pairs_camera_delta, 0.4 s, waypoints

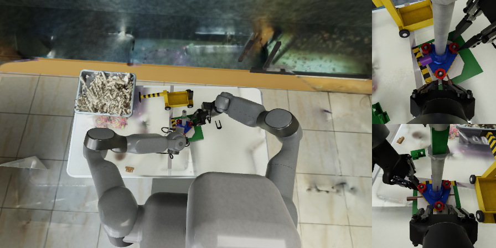R 34 -6 1354, -51 34 79, -15 -94 31, 33. L -28 80 1372, 6 -5 100, 97 22 -5, 11. Camera 1388, 1 -31 -95

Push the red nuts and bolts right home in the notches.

R: position x=+0 y=+0 z=+0 grip=+1 | L: position x=+2 y=-8 z=+0 rotation rx=+0.4 ry=+0.1 rz=-0.1 grip=-1
